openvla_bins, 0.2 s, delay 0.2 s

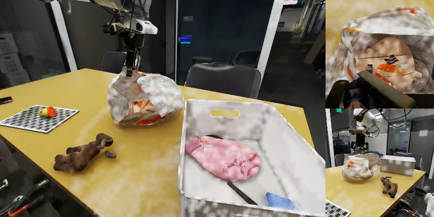R -137 -151 684, -20 85 49, -3 -51 86, 82. Camera 409, -2 -88 -47

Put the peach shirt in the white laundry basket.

124 148 139 127 121 127 254
